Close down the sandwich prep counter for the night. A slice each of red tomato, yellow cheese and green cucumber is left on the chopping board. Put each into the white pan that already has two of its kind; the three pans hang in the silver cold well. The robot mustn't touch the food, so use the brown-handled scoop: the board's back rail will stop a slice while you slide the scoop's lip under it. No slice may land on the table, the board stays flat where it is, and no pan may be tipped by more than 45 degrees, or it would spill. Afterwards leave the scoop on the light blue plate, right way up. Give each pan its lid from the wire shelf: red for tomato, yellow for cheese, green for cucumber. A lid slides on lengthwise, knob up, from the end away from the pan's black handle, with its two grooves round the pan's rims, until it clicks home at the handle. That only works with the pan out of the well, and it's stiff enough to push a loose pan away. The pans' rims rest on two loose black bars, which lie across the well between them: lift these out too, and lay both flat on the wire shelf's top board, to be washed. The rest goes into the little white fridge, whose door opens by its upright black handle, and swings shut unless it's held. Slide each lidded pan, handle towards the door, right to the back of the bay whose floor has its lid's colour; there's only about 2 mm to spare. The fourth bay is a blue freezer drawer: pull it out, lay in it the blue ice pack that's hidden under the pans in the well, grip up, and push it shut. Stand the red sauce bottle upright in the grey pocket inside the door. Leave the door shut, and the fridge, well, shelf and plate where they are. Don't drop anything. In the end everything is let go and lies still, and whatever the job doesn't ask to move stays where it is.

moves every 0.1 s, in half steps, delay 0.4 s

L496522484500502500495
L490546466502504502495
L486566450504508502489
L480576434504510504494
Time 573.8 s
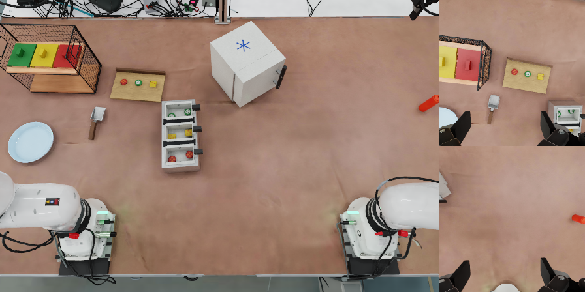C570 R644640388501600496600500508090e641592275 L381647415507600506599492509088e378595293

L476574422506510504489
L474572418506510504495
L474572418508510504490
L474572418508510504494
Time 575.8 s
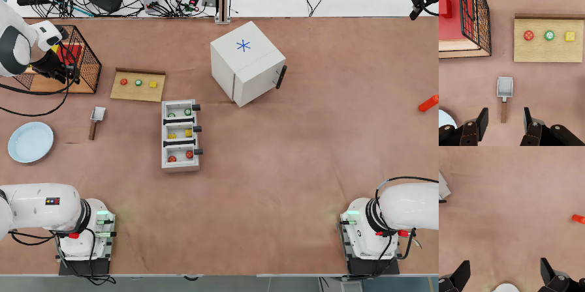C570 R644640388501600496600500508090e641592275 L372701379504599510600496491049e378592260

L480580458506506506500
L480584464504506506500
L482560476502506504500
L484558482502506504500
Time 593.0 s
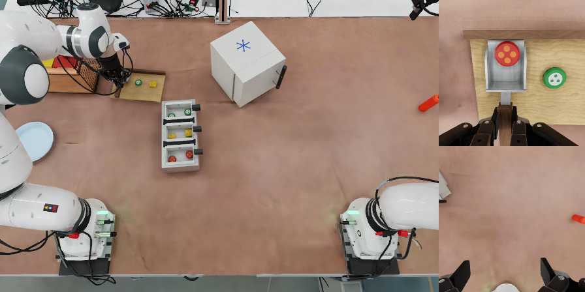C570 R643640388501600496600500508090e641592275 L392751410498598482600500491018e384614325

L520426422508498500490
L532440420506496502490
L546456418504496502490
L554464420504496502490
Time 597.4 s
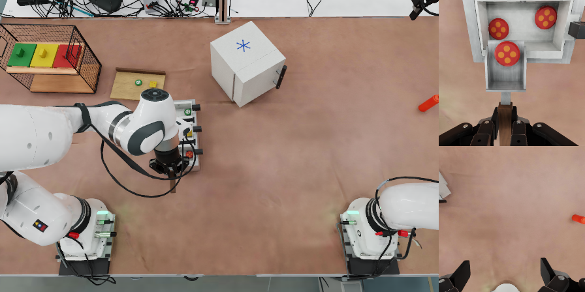C570 R643640388501600496600500508090e641592275 L461731302500592461600503508018e389592271

L530478520478500492490
L530480512488500494490
L526478506492500494490
L524478506494500494490
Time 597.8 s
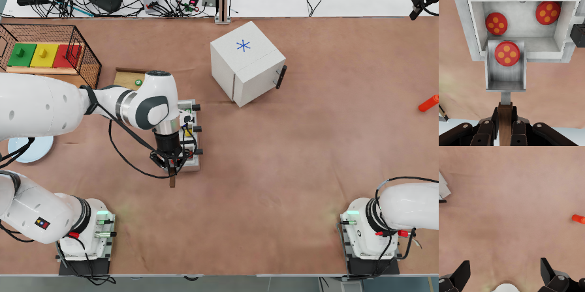C570 R643640388501600496600500508090e641592275 L462728305502581442600503508018e393594283

L522478506496500494490
L518482508496500494490
L512490506
L506496502
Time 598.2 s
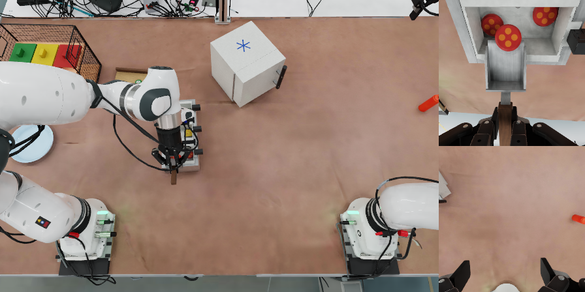C570 R643640388501600496600500508090e641592275 L463728306502577437600503508018e395595288

hold
L500504498
L500504498
hold
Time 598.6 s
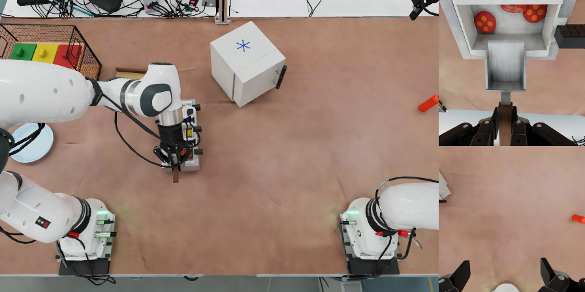C570 R643640388501600496600500508090e641592275 L465725307505576436600501508018e395596288

hold
hold
hold
L500474494518500502490
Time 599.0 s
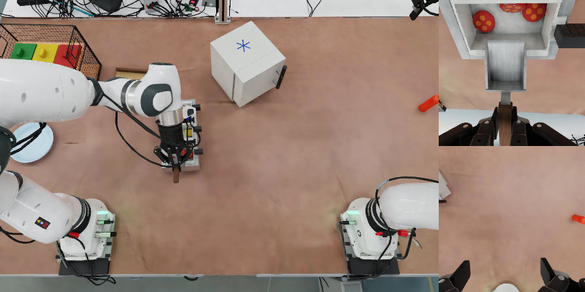C570 R643640388501600496600500508090e641592275 L465725306504576435600501508018e395596288

L498448486536500502490
L482444508542500504490
L456450528544502504490
L428474554536502506490
L414500574528502506490
L412516586520502506490
L416526590516504506490
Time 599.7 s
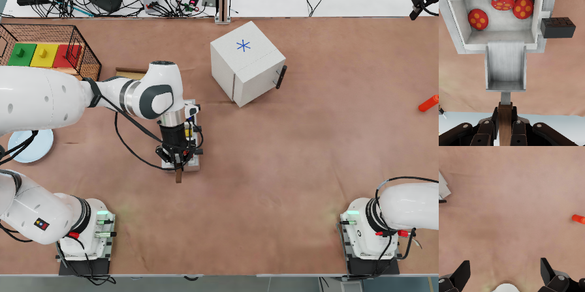C570 R643640388501600496600500508089e641592275 L468720306505581442600499506018e393594283

L420526590514506506490
L424526588514506506490
L428526588512506504490
L432524590512508504490
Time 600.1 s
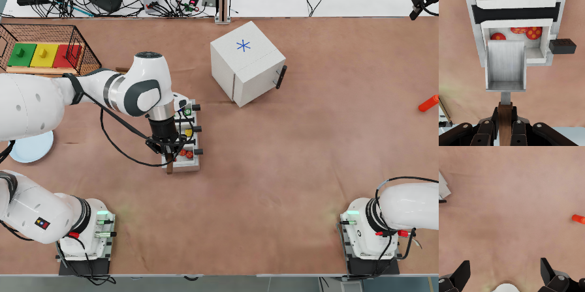C570 R643640388501600496600500508089e641592275 L459717315504587451600498506018e388592276

L432522592512508504490
L434522594512508506490
L436520594510508506490
L436520594510508506490
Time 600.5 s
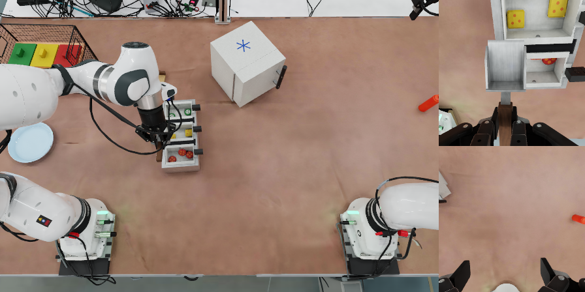C570 R643640388501600496600500508089e641592275 L450720327504589455600498504018e387593278

L436522594510508504490
L436522594510510504490
L434522594510510506490
L434520594510510506490
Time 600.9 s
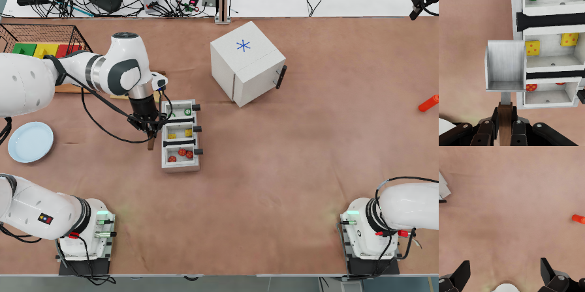C570 R643640388501600496600500508089e641592275 L441722339503591458600498502018e387593283

L436520594510508506490
L436520594510508504490
L434520594510508504490
L434518594510510506490
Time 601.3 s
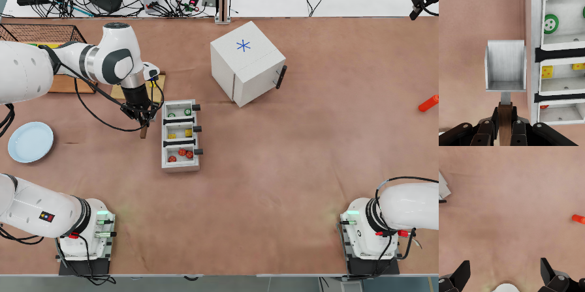C570 R643640388501600496600500508089e641592275 L433724351502592460600498500018e387594289

L432518594510510506490
L434518594510510506490
L436520594510508506490
L434520594510508506490
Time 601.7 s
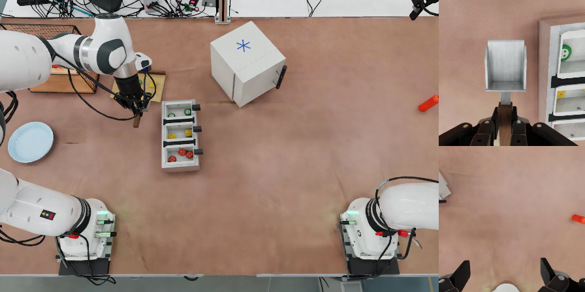C570 R643640388501600496600500508089e641592275 L425727363501593463600498497018e387596295

L438534588510508506490
L442546584508508506490
L456562566506508506490
L468568550504508504490
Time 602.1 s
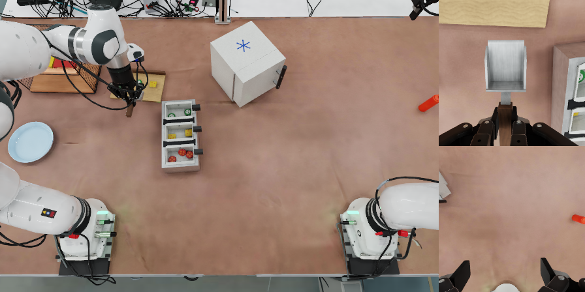C570 R643640388501600496600500508089e641592275 L416729375500594466600498495018e387599302

L478566538504506504490
L482546526504506506490
L484534520504506506490
L486526518506506506490
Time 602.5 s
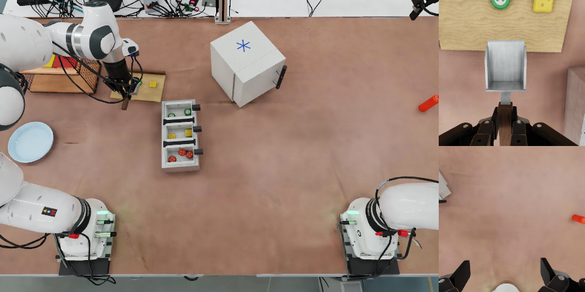C570 R643640388501600496600500508089e641592275 L409735385500595469600498494018e387602309

L486524516506506504490
L486522514506504504490
L486522512504504504490
L486522512504504504490
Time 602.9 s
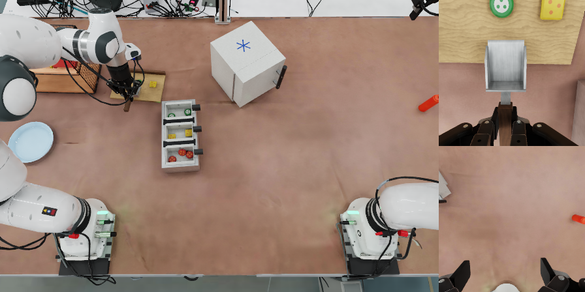C570 R644640388501600496600500508089e641592275 L409743387499595468600498493018e388606315

L486522512504504504490
L486522512504504504490
L486518512504504504490
L488512512504506504490
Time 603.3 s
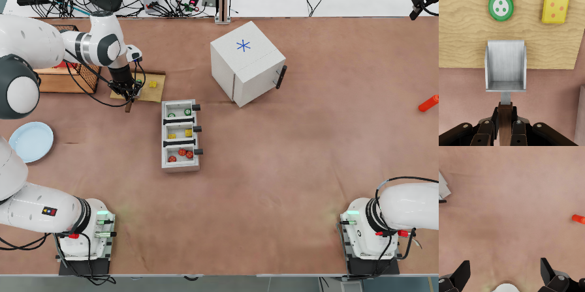C570 R644640388501600496600500508089e641592275 L409746388499595469600499493018e388607317

L488506512504506504490
L488502512504506504490
L488500512504504504490
L486500510504504504490
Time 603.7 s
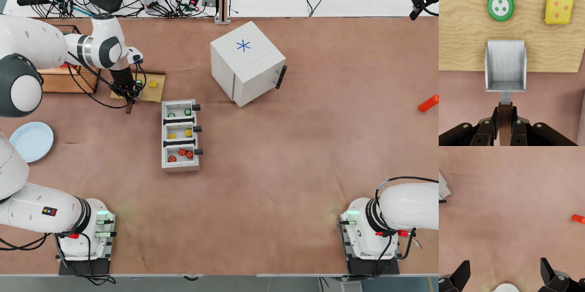C570 R644640388501600496600500508089e641592275 L409749388499595469600499493018e388608318

L490500508504504504490
L494502506
hold
hold
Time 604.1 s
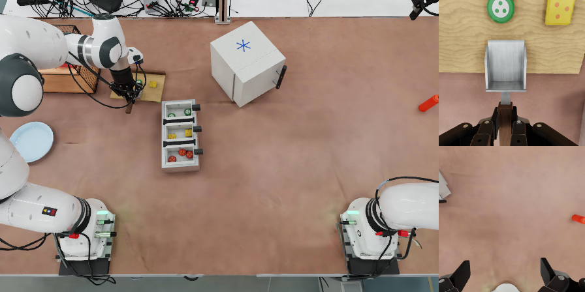C570 R644640388501600496600500508089e641592275 L408749388498595469600499492018e388609318

L504500498
hold
hold
hold
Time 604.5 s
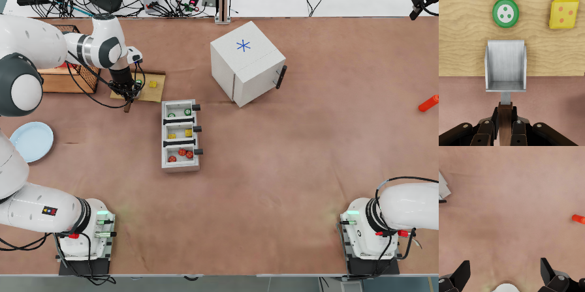C570 R644640388501600496600500508089e641592275 L407749390496595470599501490018e388609319

hold
hold
L498506500492498502490
L498514504486498502490
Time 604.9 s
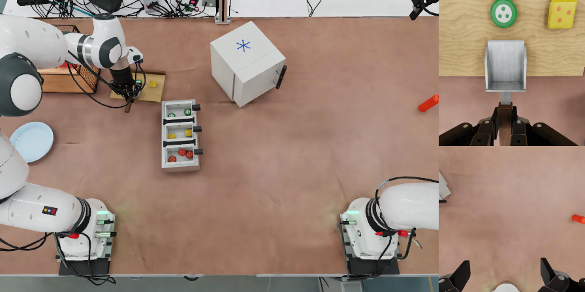C570 R644640388501600496600500508089e641592275 L407749389496595470599501490018e388609319

L498512504486500502490
L500510506488500502490
L500504504492500500490
hold
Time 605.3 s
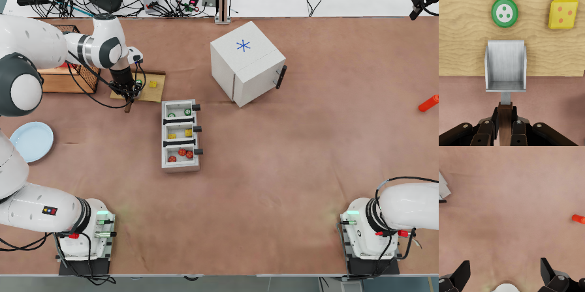C570 R644640388501600496600500508089e641592275 L407749389496595470600501491018e388609319

L502500514
L504500526
L506500536
L506500542494502500490
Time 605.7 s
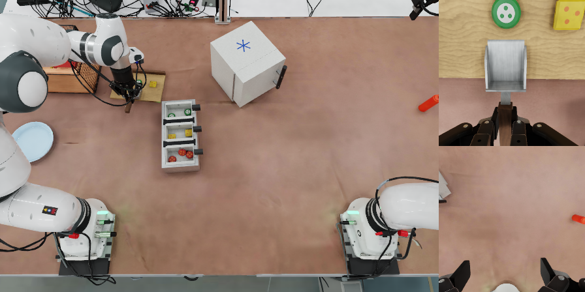C570 R644640388501600496600500508089e641592275 L407751390496594466600501491018e388611322

L506500544494502500490
L506500546
L506502548
L504502548
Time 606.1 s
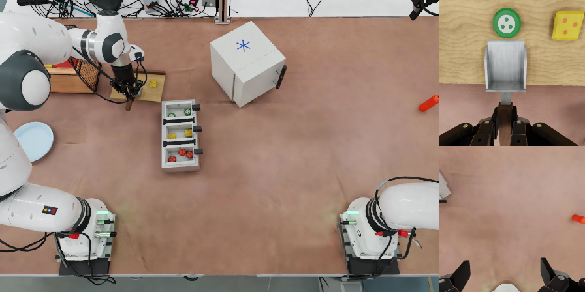C570 R644640388501600496600500508089e641592275 L407751393496594466600501491018e389613324

L502502534
L502500530
L502500526
L502500526
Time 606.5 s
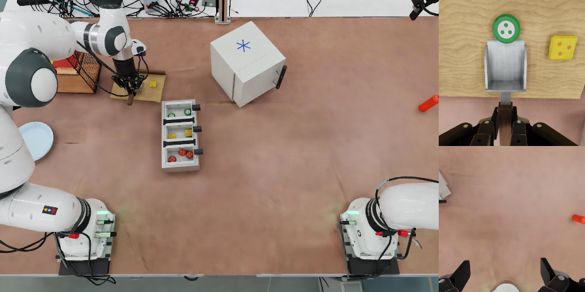C570 R644640388501600496600500508089e641592275 L408751400496593465600501492018e389617328

L502500520
L502498518
L502498518
L502498518
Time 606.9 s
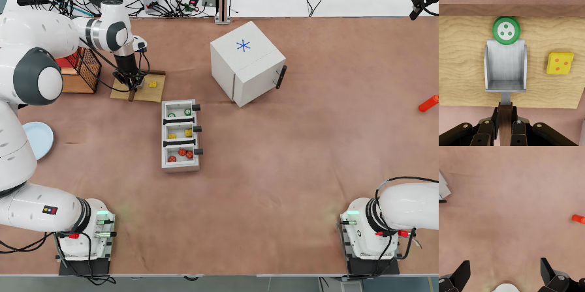C570 R644640388501600496600500508089e641592275 L408751404496593464600501492018e390620331

L500498520500502500490
L500498516
L500498510
L500498506
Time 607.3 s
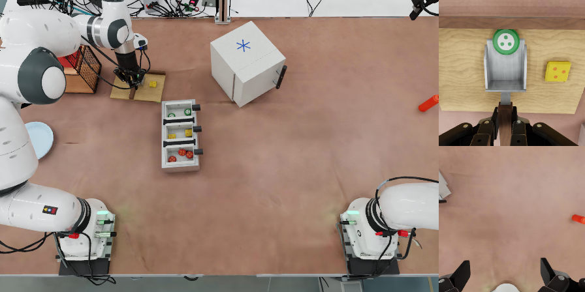C570 R644640388501600496600500508089e641592275 L409751407496593464600501492018e390622332

hold
hold
hold
hold
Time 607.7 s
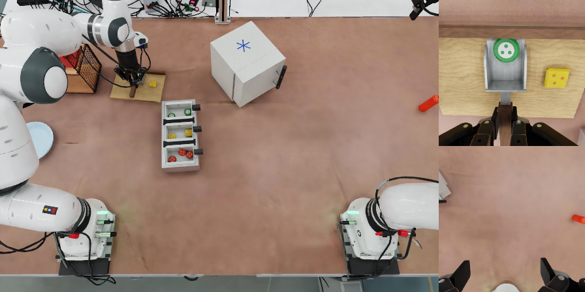C570 R644640388501600496600500508089e641592275 L409751409496594465600501492018e390623333

hold
hold
hold
L498486490516502498490
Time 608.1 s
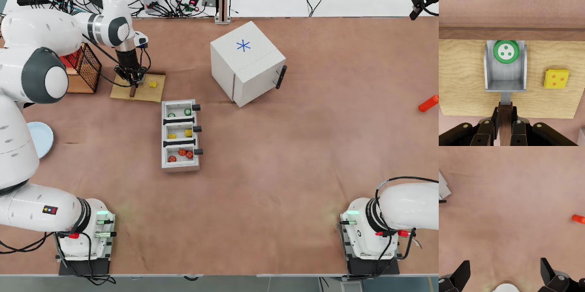C570 R644640388501600496600500508089e641592275 L409751409496593465600501492018e390624334

L498472482532502496490
L494450462536502496490
L494422446536500496490
L490402430526500498490
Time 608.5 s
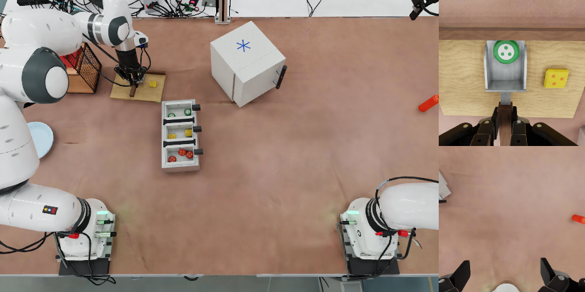C570 R644640388501600496600500508089e641592275 L409751410496593465600501492018e390623333

L488398418518498500490
L492408412514498500490
L500422412512496500490
L518440412510494500490
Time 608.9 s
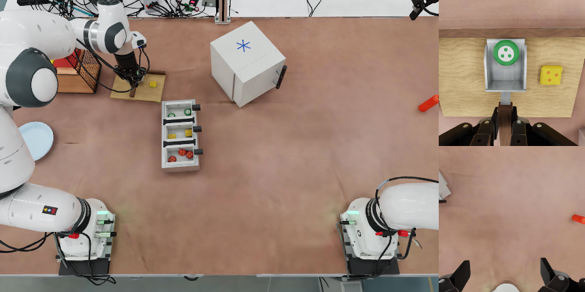C570 R644640388501600496600500508089e641592275 L410747408497597477600500490018e389615326

L534452412508490500490
L552468414506488500490
L564478416504488498490
L570486418502488498490
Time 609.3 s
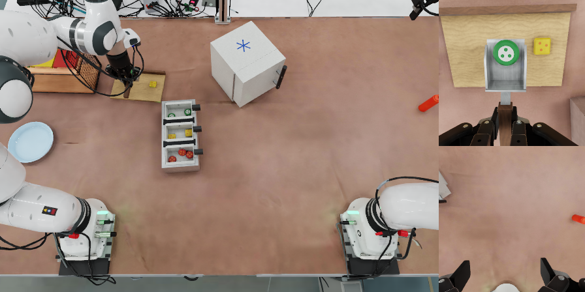C570 R644640388501600496600500508089e641592275 L409734399497598482599501489018e387604312

L574490420502486496490
L574492422500486496490
L576492422500484494490
L576490422500484494490
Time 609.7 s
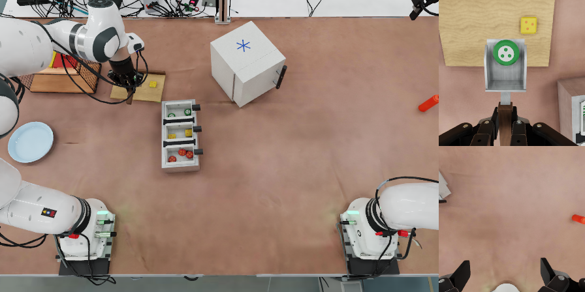C570 R644640388501600496600500508089e641592275 L416729388496598482600502491018e387599303

L576488420500484494490
L576488420500484494490
L574488420500484494490
L574488420500484494490
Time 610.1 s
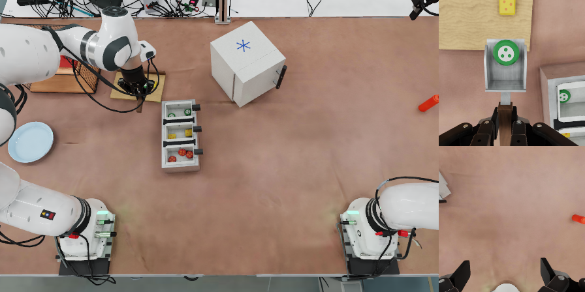C570 R644640388501600496600500508089e641592275 L427729379496598481600503493018e389598299

L572488422498484494490
L572488422498484496490
L570488422498484496490
L570488420498484496490
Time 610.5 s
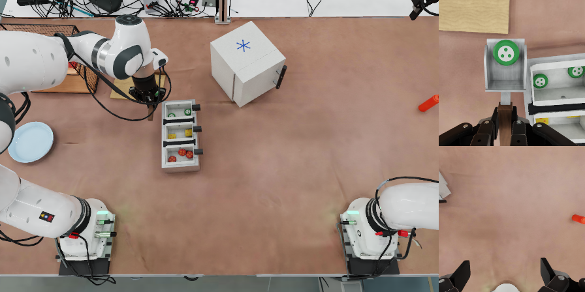C570 R644640388501600496600500508089e641592275 L438728370496598479600503497018e391597296

L570486420498484496490
L566488422494484496490
L560490430492484496490
L542492446492484496490
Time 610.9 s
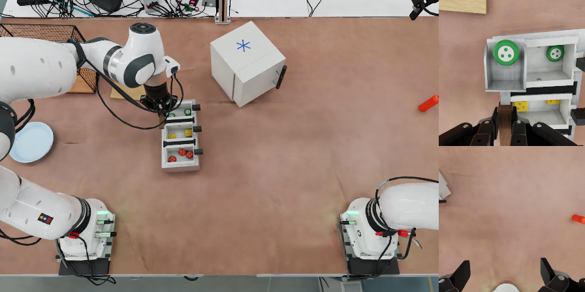C570 R644640388501600496600500508089e641592275 L449728361497597478600503500018e393597294

L526498466484486496490
L514504482474488494490
L510508496468490494490
L510514508464492494490
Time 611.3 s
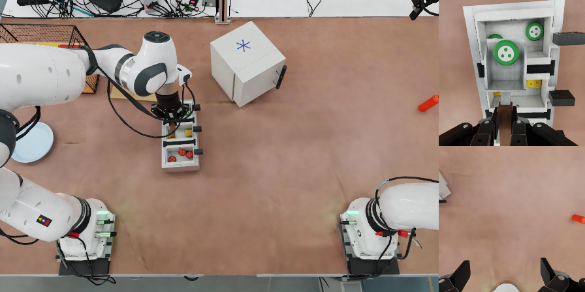C570 R644640388501600496600500508089e641592275 L459728352498597475600503503018e395597293

L512508516460492492490
L514500520458492492490
L516492522456492490490
L518486522456492490490
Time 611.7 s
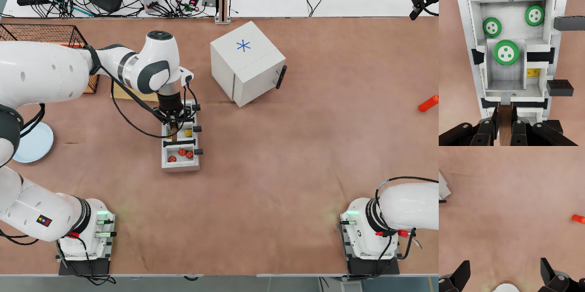C570 R644640388501600496600500508089e641592275 L460727348498594466600504505018e396598296

L520482522456494490490
L522482520456494490490
L524486516466494492490
L524492510478494492490
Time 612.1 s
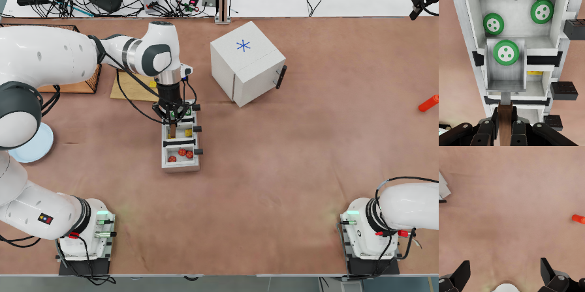C570 R644640388501600496600500508089e641592275 L459728351499585448600504506018e398604307

L524496504488494492490
L522492496494494492490
L518488492496494492490
L516488490496494494490
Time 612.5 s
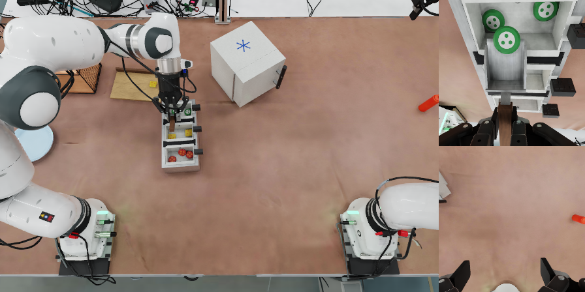C570 R644640388501600496600500508089e641592275 L459726354500575433600505505018e400611317

L510490492496494494490
L504492494
L500494498
L496496498
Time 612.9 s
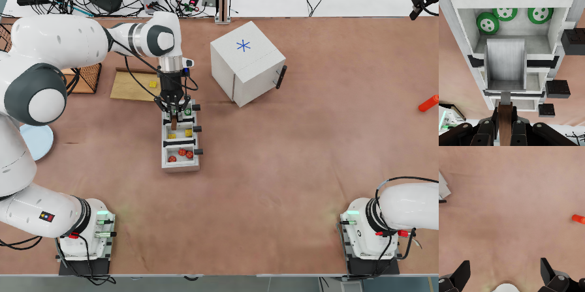C570 R644640388501600496600500508089e641592275 L461726355502573431600503506018e401613320

L496498496
L498498496
L498500494
L498502494
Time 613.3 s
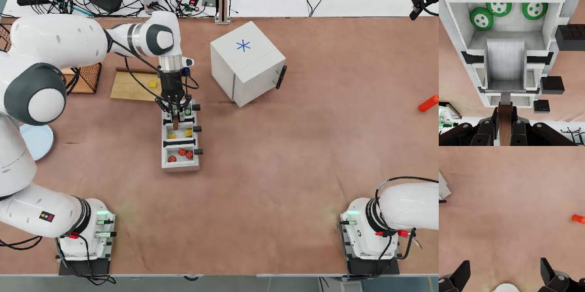C570 R644640388501600496600500508089e641592275 L462725355505571430600501508018e401613320

L498502494
hold
hold
hold
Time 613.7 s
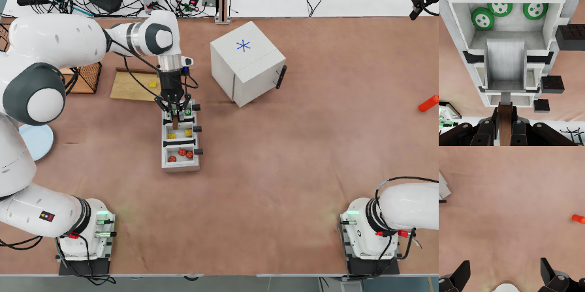C570 R644640388501600496600500508089e641592275 L462725355505571430600501508018e400613320

L504502502
L502502504
L502502504
L502478496518500502490
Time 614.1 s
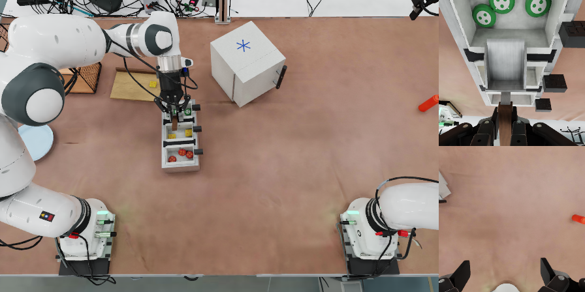C570 R644640388501600496600500508089e641592275 L461725354505571430600501508018e400612319

L502454488534500502490
L480450498540502504490
L456452508542506506490
L430478530534508508490
L420506546526510508490
L416528560518510508490
L416538568514510506490
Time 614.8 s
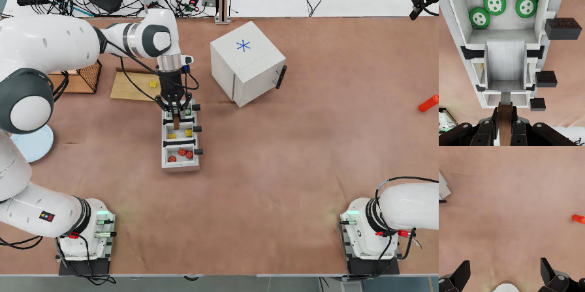C570 R644640388501600496600500508089e641592275 L463720354507579439600498508018e398607313

L420540572512512506490
L424538572512512506490
L428536574512514506490
L430538574512514506490
